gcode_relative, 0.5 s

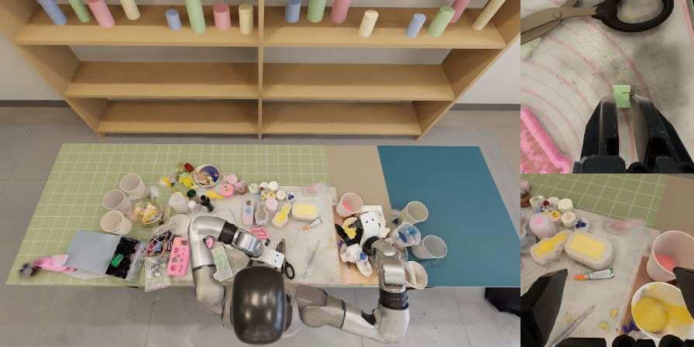R 232 -279 210, 73 31 -61, 35 -93 -5, 81. L 140 -10 31, -12 -22 -97, -92 40 2, 11. Camera -11 6 1024, 45 0 -89, 1 -100 1

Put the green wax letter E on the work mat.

T2 G91 G1 X1.0 Y-0.4 Z-11.3 A-0.2 B0.1 C-0.1 S0.0
